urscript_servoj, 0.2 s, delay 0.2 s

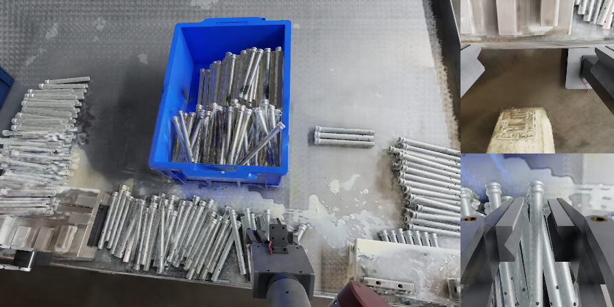R joints 160 -115 -124 -47 6 88 57, 429 56 38, 52 15 -84, 8 -99 -12, 20. L joints 35 46 -66 -115 -80 129 -68, 318 467 147, 2 -1 -100, -1 -100 1, 82. Camera 338 45 650, 36 16 -92, 12 -98 -12
servoj([2.7908, -1.9984, -2.1659, -0.8215, 0.0991, 1.5272, 0.9883]) # right
rq_move(194) # right
servoj([0.6066, 0.8084, -1.1455, -2.0062, -1.4043, 2.2601, -1.1840]) # left
rq_move(2) # left

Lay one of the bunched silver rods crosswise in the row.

servoj([2.7920, -1.9984, -2.1774, -0.8117, 0.1069, 1.5099, 0.9935]) # right
rq_move(255) # right
servoj([0.5999, 0.8072, -1.1455, -1.9987, -1.4052, 2.2629, -1.1799]) # left
